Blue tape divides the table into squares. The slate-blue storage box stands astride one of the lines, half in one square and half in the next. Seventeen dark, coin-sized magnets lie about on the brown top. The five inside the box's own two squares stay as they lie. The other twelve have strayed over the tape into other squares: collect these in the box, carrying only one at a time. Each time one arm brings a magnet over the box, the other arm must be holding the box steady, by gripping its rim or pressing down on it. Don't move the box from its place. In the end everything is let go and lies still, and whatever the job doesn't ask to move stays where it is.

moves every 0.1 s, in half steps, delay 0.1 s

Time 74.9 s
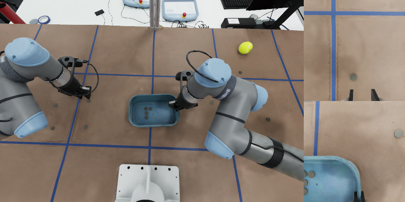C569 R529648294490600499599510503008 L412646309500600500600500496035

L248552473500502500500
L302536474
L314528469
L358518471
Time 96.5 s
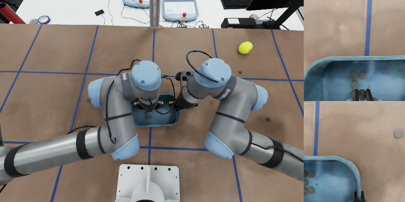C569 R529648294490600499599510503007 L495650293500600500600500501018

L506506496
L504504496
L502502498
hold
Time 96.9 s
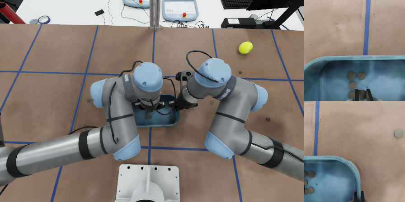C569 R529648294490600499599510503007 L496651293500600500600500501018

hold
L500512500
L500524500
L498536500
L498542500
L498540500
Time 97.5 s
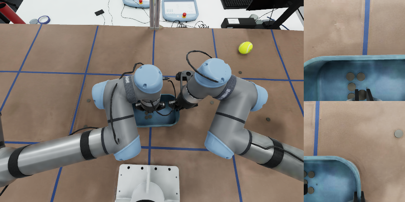C569 R529648294490600499599510503007 L496654293500600500600500500018

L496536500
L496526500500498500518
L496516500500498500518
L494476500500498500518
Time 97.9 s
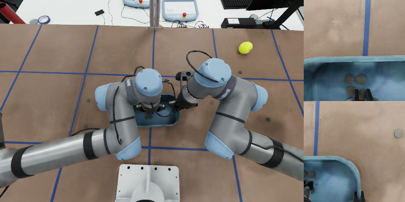C569 R529648294490600499599510503007 L496658293500600500600500500018

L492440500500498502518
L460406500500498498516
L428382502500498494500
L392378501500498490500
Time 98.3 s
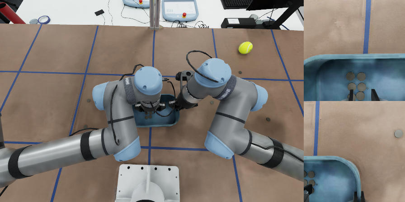C569 R529648294490600499599510503007 L495652292500600500600500501035

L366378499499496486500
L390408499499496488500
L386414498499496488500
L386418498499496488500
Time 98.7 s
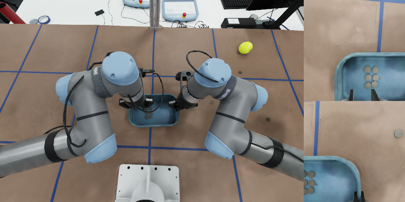C569 R529648294490600499599510503007 L482639292505600500600495502035

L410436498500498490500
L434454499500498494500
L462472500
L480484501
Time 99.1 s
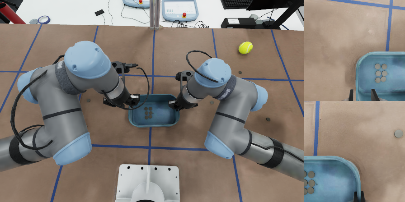C569 R529648294490600499599510503008 L471631292509600500600491503035

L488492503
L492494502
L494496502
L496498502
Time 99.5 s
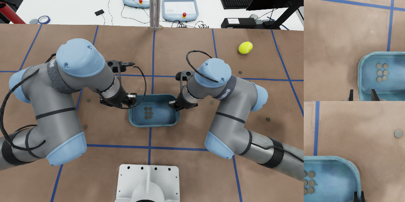C569 R529648294490600499599510503008 L470630292510600500599490503035

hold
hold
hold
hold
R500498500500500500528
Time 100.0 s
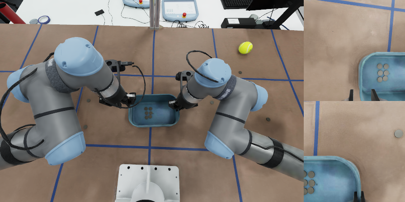C569 R529648294490600499599510503008 L469630292510600500599490504035

R500498500500500500528
R500496500500500500528
R500496500500500500528
R502462500500500500517
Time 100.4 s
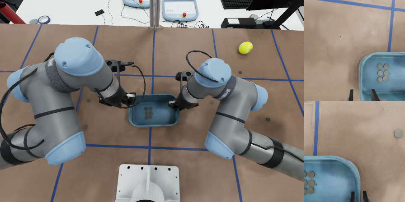C569 R529648294490600499599510503025 L469630292509600500599491504035

R506430502
R516402497
R526382493
R561378479
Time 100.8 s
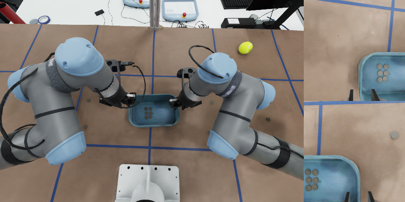C569 R530641294490600499599510503035 L469630292510600500599490504035

R594380463500502498500
R624384452
R604412459
R614414454502504496500
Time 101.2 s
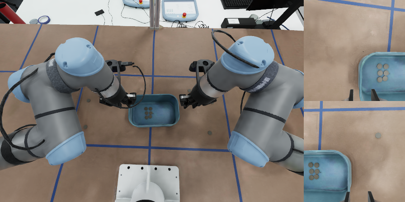C569 R539627290491600499600509502035 L469630292510600500599490504035

R620412452502504496500
R636404447502504494500
R626410452500504494500
R612420456500504494500
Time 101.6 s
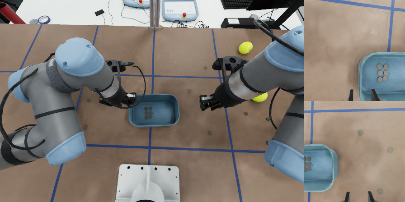C569 R554616285493600500600507501035 L469630292510600500599490504035

R577444470
R549464480
R525480489
R514490495
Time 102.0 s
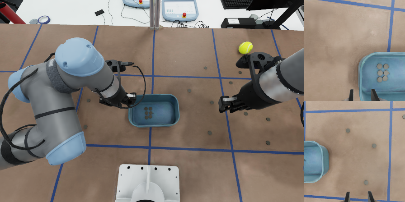C569 R564609281495600500600505500035 L469630292510600500599490504035

R506496498
hold
hold
R504504500
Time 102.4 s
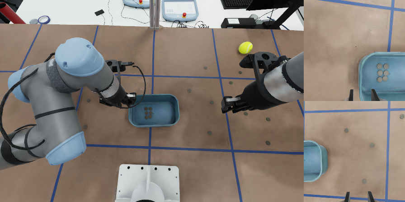C569 R566608280495600500600505499035 L469630292510600500599490504035

R512520499
R526542497
R544570494500502498500
R565600487
R589624480
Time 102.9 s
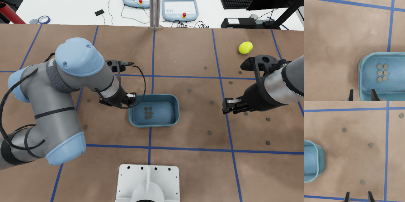C569 R568612280495600500600505499035 L469630292510600500599490504035

R615640468500504496500
R640652457
R665654444500504496500
R687650431500504496500
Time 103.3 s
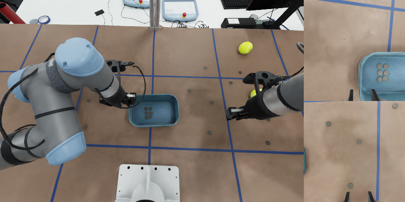C569 R581627277496600500600504498035 L469630292510600500599490504035

R702638418
R661602434
R667588428500502496500
R670574423
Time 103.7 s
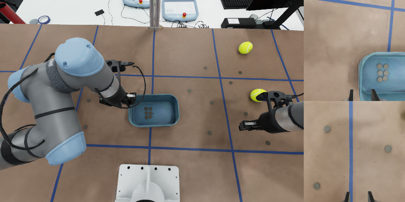C569 R602644269497600500600503497035 L469630292510600500599490504035

R680564415500502496500
R682552413
R670538417500502496500
R645526429
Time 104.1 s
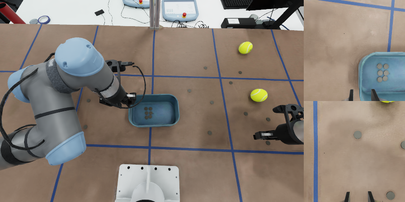C569 R623652259499600500600501496035 L469630292510600500599490504035

R609516446
R572510464
R543506480
R523504489
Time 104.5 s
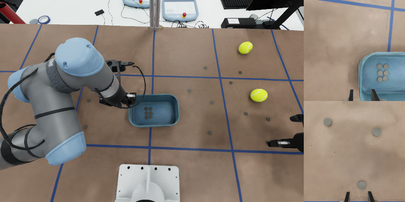C569 R637654252500600500600500496035 L469630292510600500599490504035

R512504493
R506504496
R504504498
R502502498
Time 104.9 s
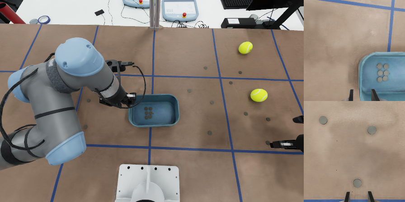C569 R639654252500600500600500496035 L469630292510600500599490504035

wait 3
R500502502 L502512500
R500504502 L502524500
R498504504 L504536500
R498506504 L504544498
R496504504 L504538498
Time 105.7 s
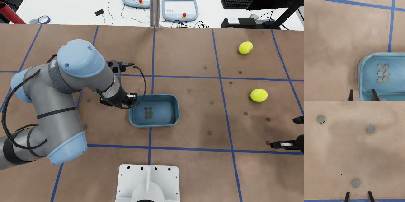C569 R640655251500600500600500495035 L470632292510600500599490504035

R496504504 L502538498
R496504504 L502536498
R494504504 L502536498
R494504504 L502536498
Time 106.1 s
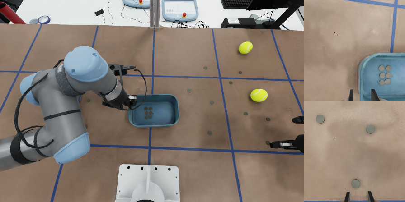C569 R640655251500600500600500495035 L470636292510600500599490504035

R494502504 L502534498
R496502504 L502532498
R496502504 L502526498500502500500
R496504504 L502524498500502500495
